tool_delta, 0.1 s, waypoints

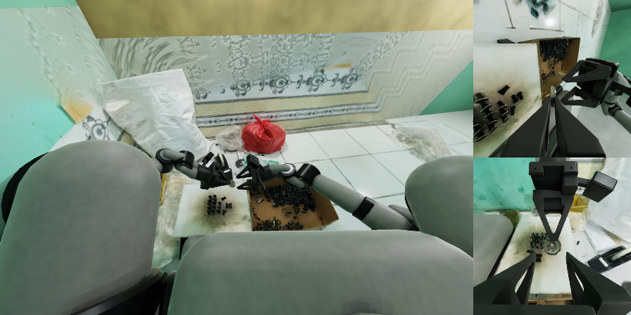R 13 498 343, -90 42 -6, -7 0 100, 49. L -36 499 344, 81 59 6, 58 -81 4, 7. Base. Camera 732, 0 72 69, 100 0 0

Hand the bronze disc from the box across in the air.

R482504470499499501497 L499493471498499501493 B500500500
